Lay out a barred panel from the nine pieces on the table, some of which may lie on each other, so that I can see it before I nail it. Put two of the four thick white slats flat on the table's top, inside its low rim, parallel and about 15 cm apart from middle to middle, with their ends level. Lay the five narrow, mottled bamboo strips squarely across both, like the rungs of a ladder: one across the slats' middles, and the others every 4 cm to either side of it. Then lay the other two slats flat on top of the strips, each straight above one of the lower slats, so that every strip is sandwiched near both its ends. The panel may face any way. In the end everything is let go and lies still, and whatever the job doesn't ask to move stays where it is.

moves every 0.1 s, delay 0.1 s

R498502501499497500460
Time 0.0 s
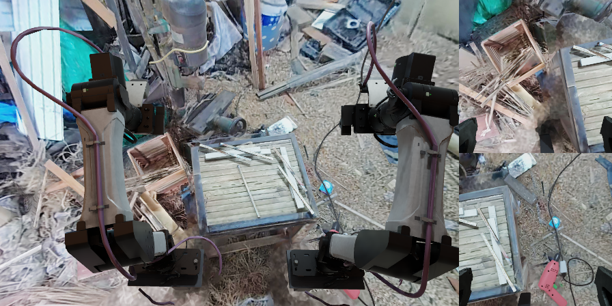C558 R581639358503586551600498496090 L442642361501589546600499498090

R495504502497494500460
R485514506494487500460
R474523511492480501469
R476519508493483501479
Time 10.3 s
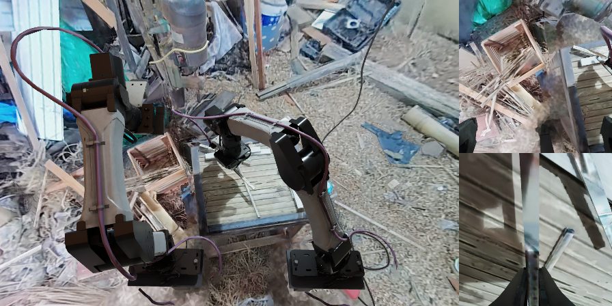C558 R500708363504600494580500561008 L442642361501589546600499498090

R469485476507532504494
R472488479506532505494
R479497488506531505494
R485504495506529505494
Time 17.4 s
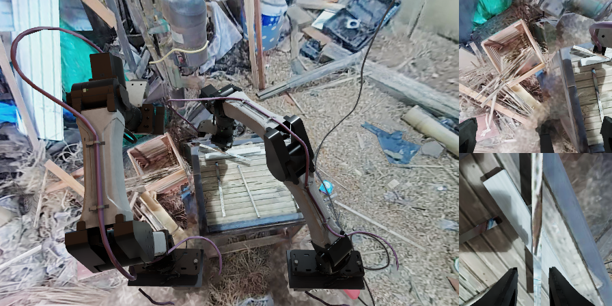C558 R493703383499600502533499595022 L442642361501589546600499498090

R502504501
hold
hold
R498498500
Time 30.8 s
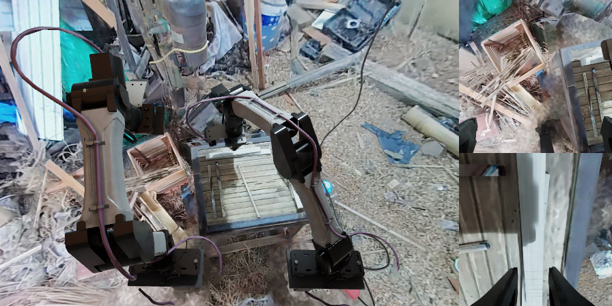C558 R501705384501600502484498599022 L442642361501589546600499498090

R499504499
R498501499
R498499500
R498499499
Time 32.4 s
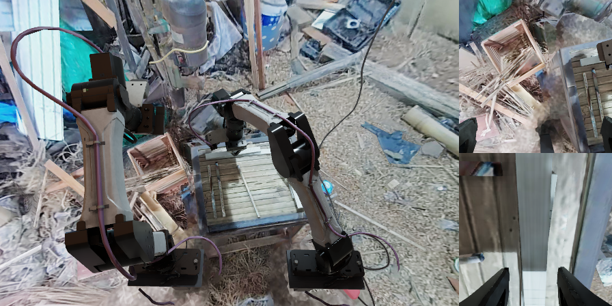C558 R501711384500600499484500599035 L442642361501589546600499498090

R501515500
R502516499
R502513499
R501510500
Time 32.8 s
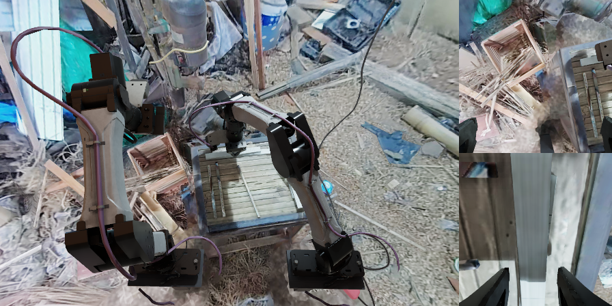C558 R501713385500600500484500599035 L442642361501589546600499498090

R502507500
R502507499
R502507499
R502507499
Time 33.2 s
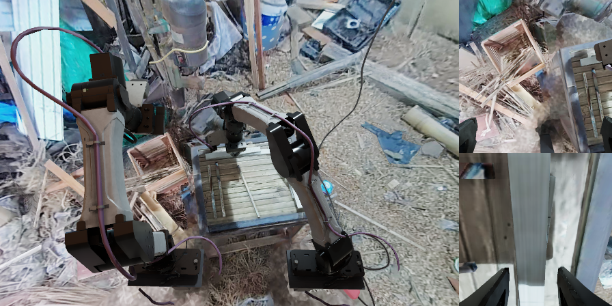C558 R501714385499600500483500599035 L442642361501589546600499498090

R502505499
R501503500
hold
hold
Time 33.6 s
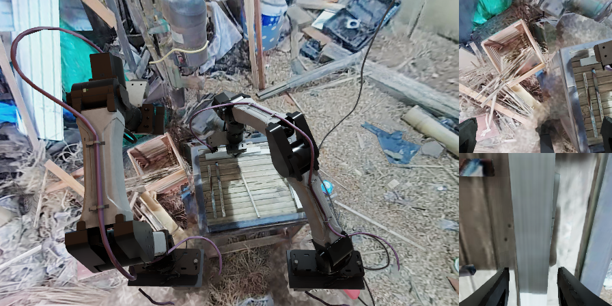C558 R501715385500600500484500599035 L442642361501589546600499498090

hold
hold
R500500499500500500474
R500500499500500500474
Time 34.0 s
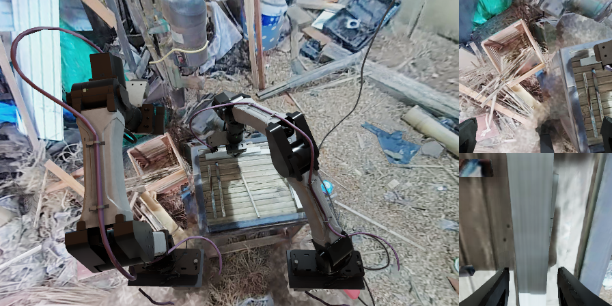C558 R501715385499600500484500599029 L442642361501589546600499498090

R500500499500500500487
R500500500500500500490
R500500500500500500490
R500500500500500500490
R500496501
R499493502
R499486502
R498479503
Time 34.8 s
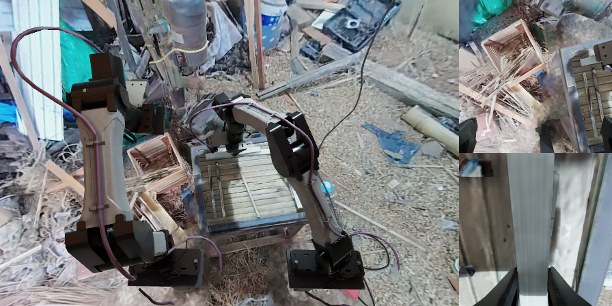C558 R501715385499600500484500599020 L442642361501589546600499498090

R498474503501507500490
R499473502500514500490
R500478495499522499490
R499479491500527500490
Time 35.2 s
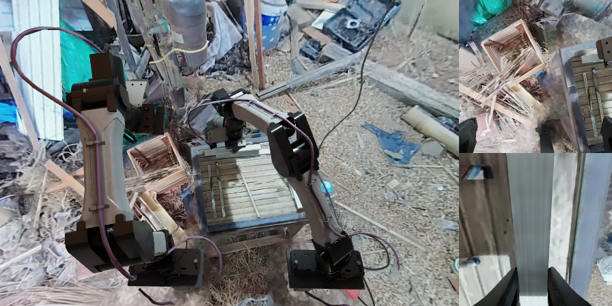C558 R501711385500600499490501599020 L442642361501589546600499498090

R498483484500529500490
R497483480501531500490
R492479478503531501490
R487475481506531502490
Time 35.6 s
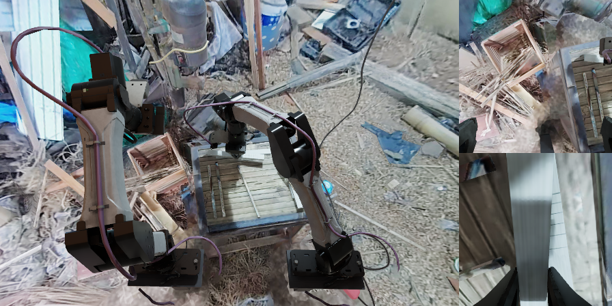C558 R504712379503600494517506598020 L442642361501589546600499498090

R487475482507531503490
R488477483507532503490
R489479483507532503490
R488480484507532503490
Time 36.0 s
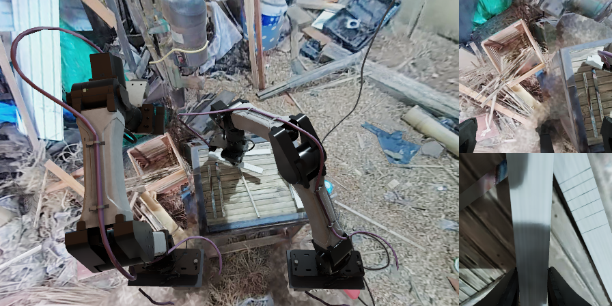C558 R503711371504600493543504590020 L442642361501589546600499498090

R487481483507532503490
R487481483507532503490
R488481483507533503490
R488481483507533503490
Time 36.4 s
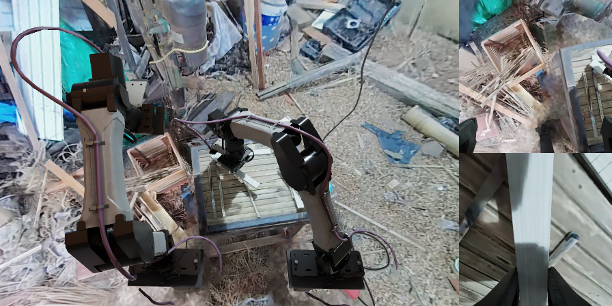C558 R502711363504600494567502574020 L442642361501589546600499498090

R488481484507533504490
R488481484506533504490
R488484486506532504490
R488487488506532504490
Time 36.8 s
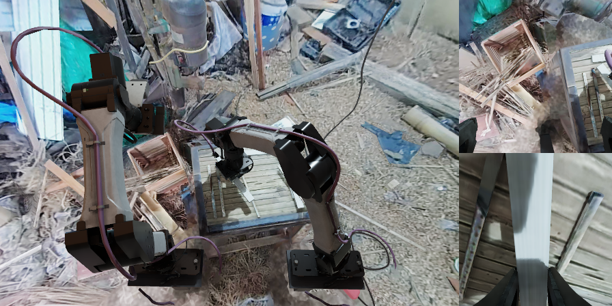C558 R502710355503600494586500551020 L442642361501589546600499498090

R490494493506531504490
R491499498506531504490
R491496504506523504490
R490496507506515504490
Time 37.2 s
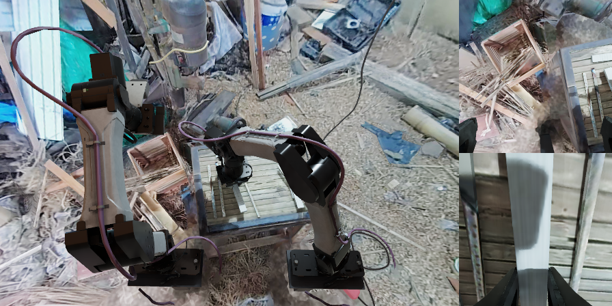C558 R502713350503600494597499525020 L442642361501589546600499498090

R489496507506509504490
R491499505506506503490
R493499504505504502490
R493500504504502502490
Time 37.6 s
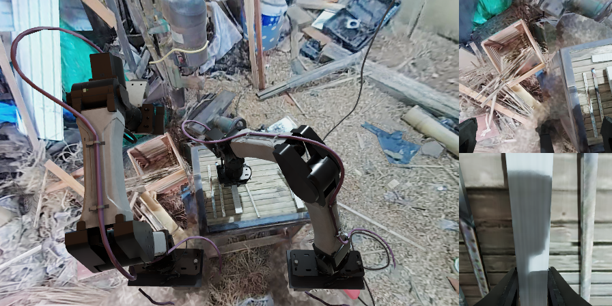C558 R501715351501600496599500515020 L442642361501589546600499498090

R493500505504501502490
R494500504504501501490
R494501503503501501490
R495501503503501500490
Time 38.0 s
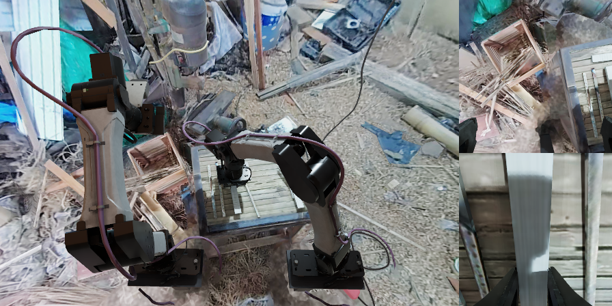C558 R501716351500600497599501515020 L442642361501589546600499498090

R495502503
R496502502
R496501502
R496499502
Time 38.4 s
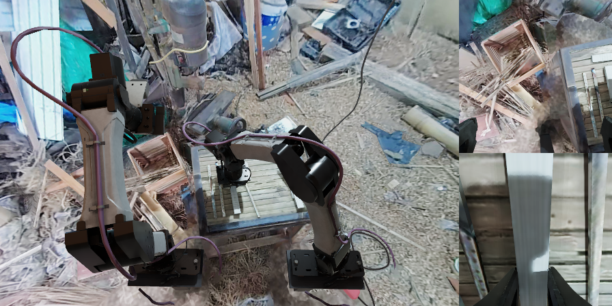C558 R501717351499600497599501514020 L442642361501589546600499498090

R495498502
R496498502
R496498502
R496498502
R498498502
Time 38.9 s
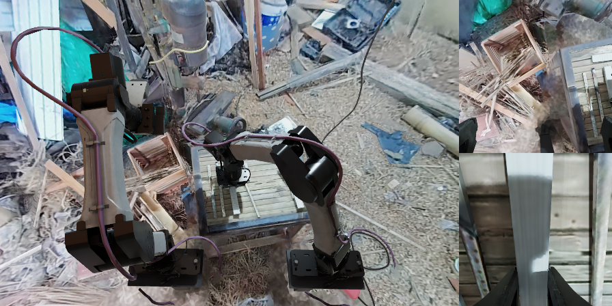C558 R500717351499600498599501514020 L442642361501589546600499498090

R499498503
R500498503
R500498503
R499498502
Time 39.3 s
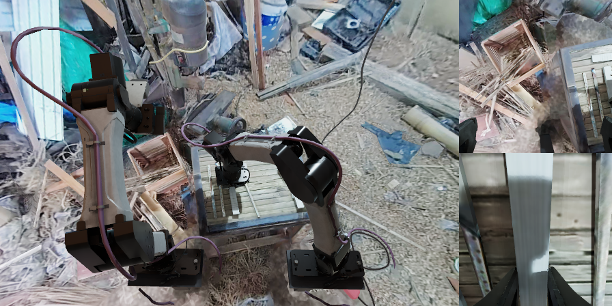C558 R500717351499600498599501514020 L442642361501589546600499498090

R499499502
R499498502
R499498501
R498499501
R499499501
R499499501
R499499501
R499499501
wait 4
R500499500500500501516
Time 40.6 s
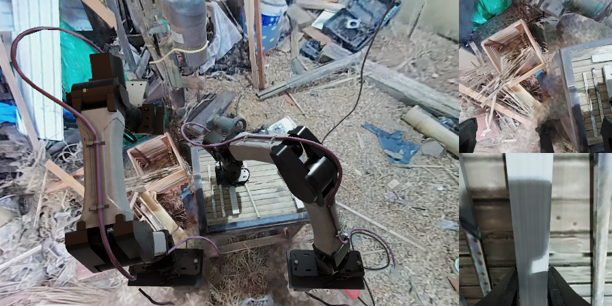C558 R499717352499600499599501514020 L442642361501589546600499498090

R500499500500500501516
R500500500500500501512
hold
hold
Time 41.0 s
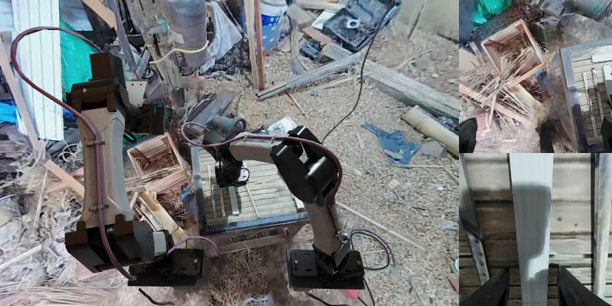C558 R499717352499600500599501514035 L442642361501589546600499498090

hold
R501497499
R500494499
R500487500
R500480500499499500500
R500475501500492500500
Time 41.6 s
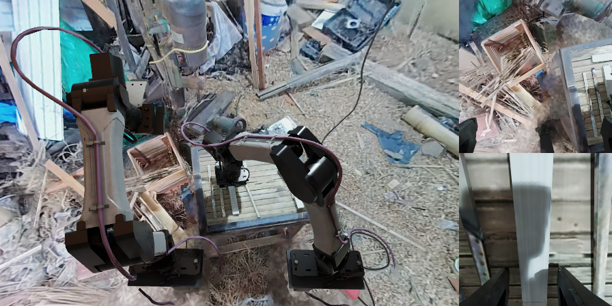C558 R499716352499600499599501514035 L442642361501589546600499498090

R500472501500486500500
R504476504500479500500
R506481507500474499500
R510487513500471499500
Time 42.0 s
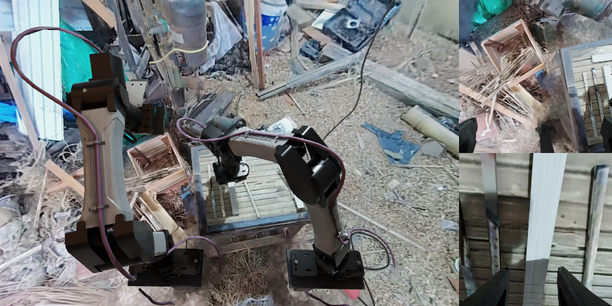C558 R498711353499600500596501527035 L442642361501589546600499498090

R513491518499470499500
R515494523500469499500
R516498523499468499500
R516503521498467498500
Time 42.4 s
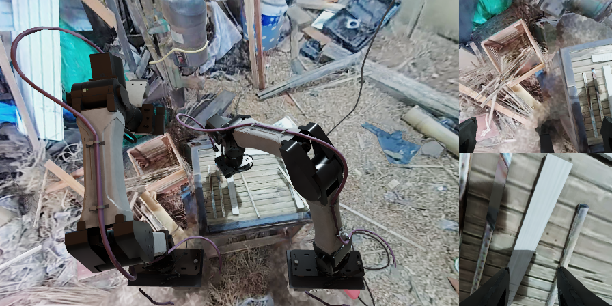C558 R501707360498600502586501551035 L442642361501589546600499498090

R516506521497467497500
R516506521498467497500
R515506521498467497500
R516505520498467497500
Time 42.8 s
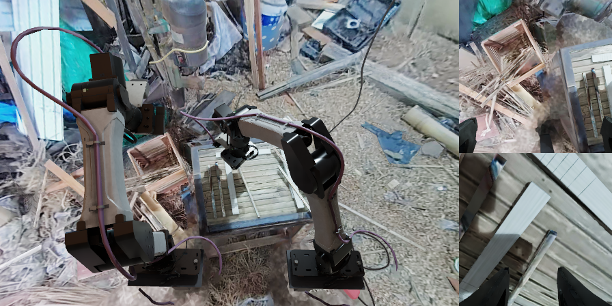C558 R504706368498600502567500574035 L442642361501589546600499498090

R516506521498467497500
R517506521498467497500
R516506520497468497500
R513506512497476497500
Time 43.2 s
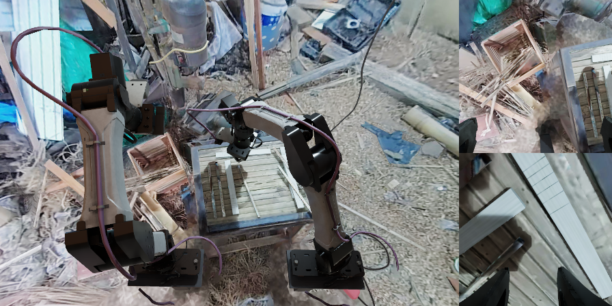C558 R507706376498600503543498590035 L442642361501589546600499498090

R512507509497478497500
R511508506496480497500
R510508509497481498500
R510508508497484498500
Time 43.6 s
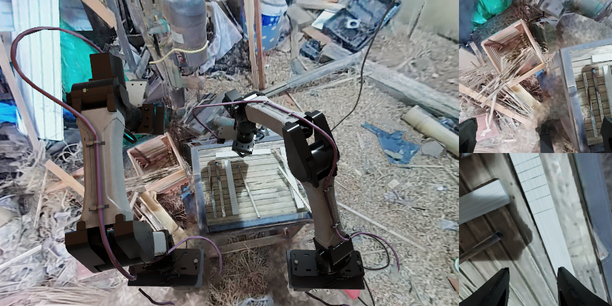C558 R509706381498600503523498597035 L442642361501589546600499498090

R510508505497485498500
R508508504496485498500
R508508505496484498500
R508508504496485498500
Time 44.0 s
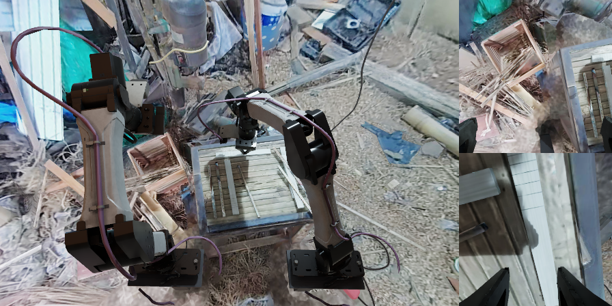C558 R511707384498600503510497599035 L442642361501589546600499498090

R508508502496486498500
R507508499496487498500
R506508498496490499500
R505508497496494499500
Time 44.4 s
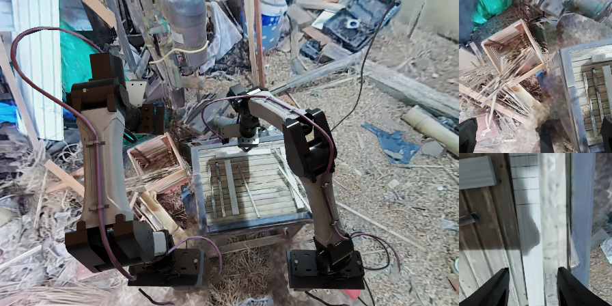C558 R512707386498600503495497600035 L442642361501589546600499498090

R505508497496497499500
R504508497496499499500
R504508496496499499500
R504509496496500499500
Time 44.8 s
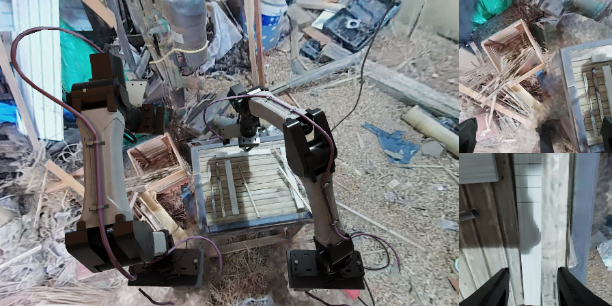C558 R512707386498600503492497600035 L442642361501589546600499498090

R503507496496500499500
R502504497
hold
hold
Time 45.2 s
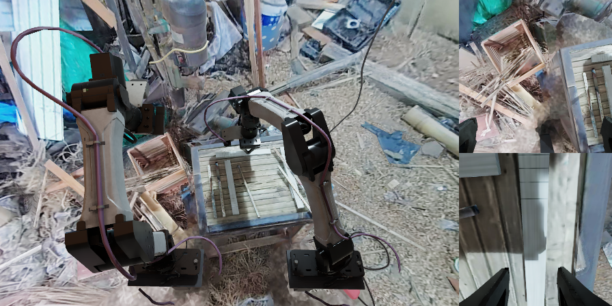C558 R513709385500600500491500600035 L442642361501589546600499498090

hold
hold
hold
hold
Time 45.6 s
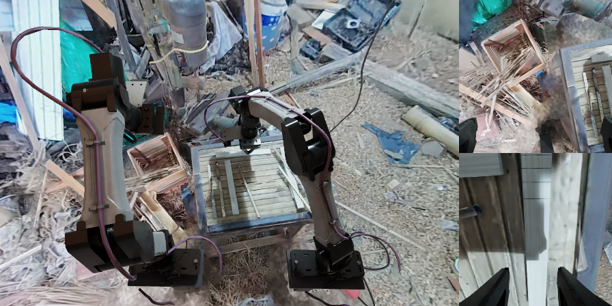C558 R513709385500600499491501600035 L442642361501589546600499498090

R500503502
R502507503
R502512503
R501517502
R500519501
R500520499
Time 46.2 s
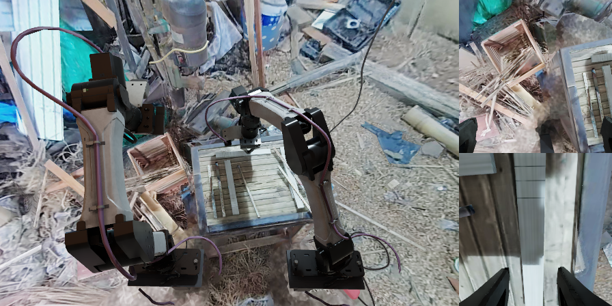C558 R514710386499600500492500600035 L442642361501589546600499498090

R500517498
R500516498
R500516498
R500517497
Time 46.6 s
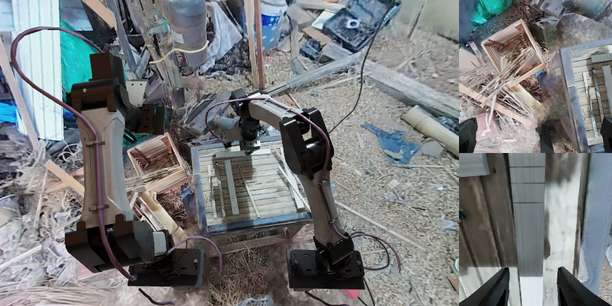C558 R513713386499600500492500600035 L442642361501589546600499498090

R501517497
R501514497
R501511497
R501509497
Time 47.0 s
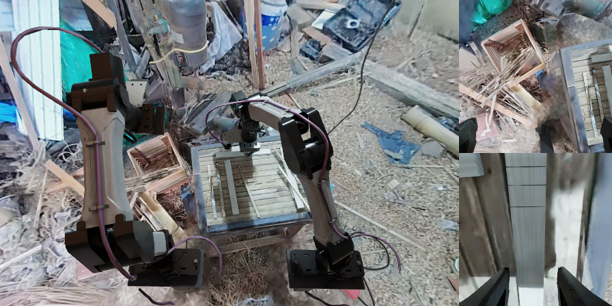C558 R513716386499600500492500600035 L442642361501589546600499498090

R501509497
R501508496
R501508496
R501507497
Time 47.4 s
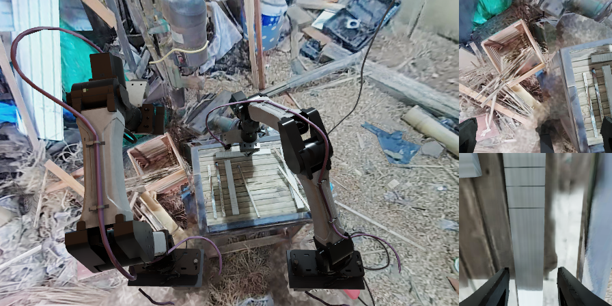C558 R513716386499600500492500600035 L442642361501589546600499498090

R500505499
R499502500
hold
hold
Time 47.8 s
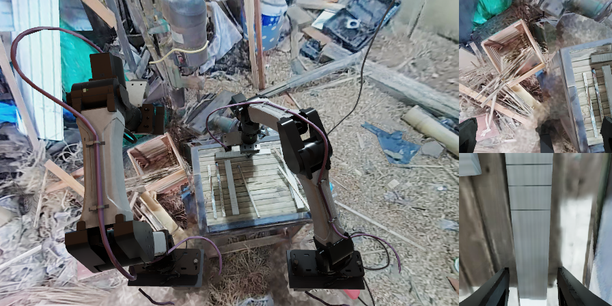C558 R514718386499600500492500600035 L442642361501589546600499498090

hold
R500500499500499500475
R501500499500500500475
R501500500500500500486
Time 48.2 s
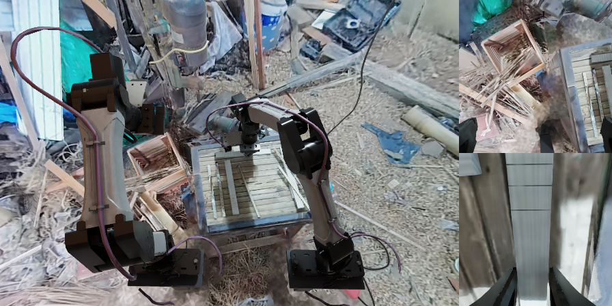C558 R514718386499600500491500600022 L442642361501589546600499498090

R500500500500500500490
R500499499500500500490
R500500499500500500490
R498495501
R496490502
R496479502
R496469503
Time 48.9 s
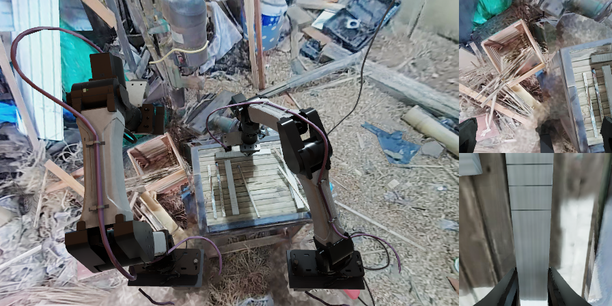C558 R514718386500600499491501600020 L442642361501589546600499498090

R496462503501503500490
R497459502501505500490
R499463499501513500490
R500467497501521500490
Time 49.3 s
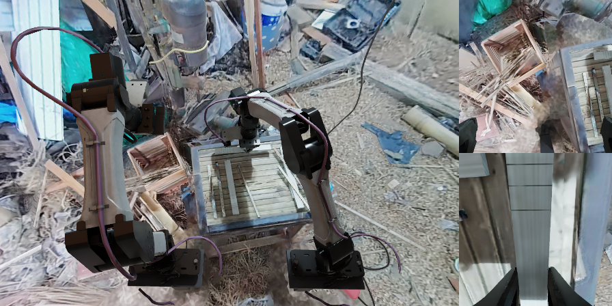C558 R513712387500600498493502600020 L442642361501589546600499498090

R504472492501527500490
R507473489503529501490
R511474483504531501490
R514477480504532501490
